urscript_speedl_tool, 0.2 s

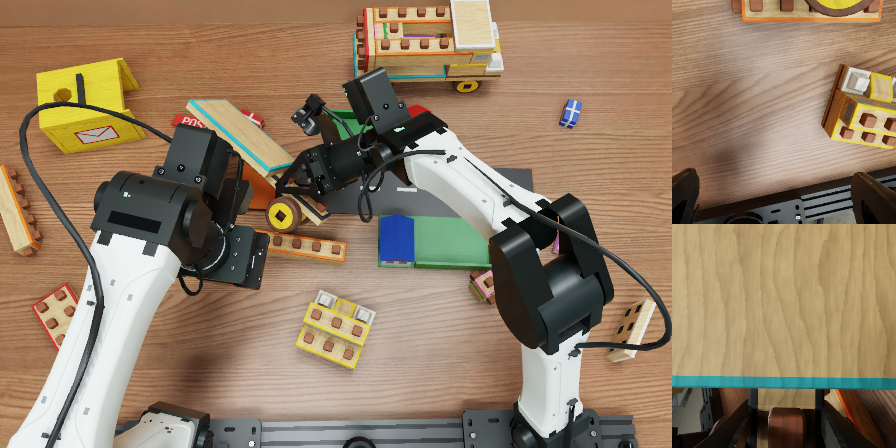R -66 766 339, -86 50 -14, 37 78 50, 31. L -132 698 196, 13 99 7, 98 -12 -16, 77. Camera 908, 1 94 34, 100 -1 0

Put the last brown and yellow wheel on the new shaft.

speedl(in_tool([0.025, 0.080, -0.089, -0.30, -0.26, -0.57]), a=5) # right
rq_move(208) # right
speedl(in_tool([-0.004, 0.000, 0.000, 0.02, -0.03, 0.00]), a=5) # left
rq_move(43) # left
